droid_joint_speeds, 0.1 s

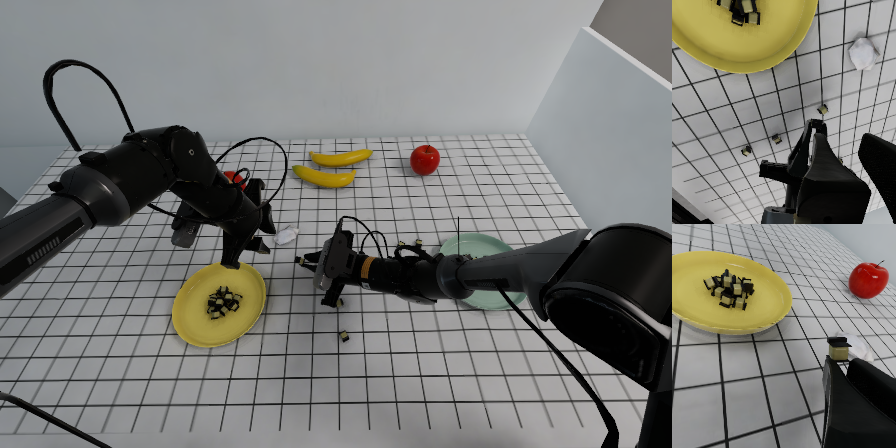R joints 40 119 -58 -36 -37 1, 342 101 69, 36 84 -40, 92 -27 27, 12. L joints -16 91 -74 -13 64 -88, 331 166 166, 20 -23 -95, 96 -18 24, 30. Camera 28 33 583, 63 2 -78, 0 -100 -3

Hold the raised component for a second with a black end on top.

[-0.18, 0.68, -0.68, -0.45, -0.96, 0.48, 1.00, -0.01, 0.27, -0.22, 0.01, 0.09, -0.04, 0.60]
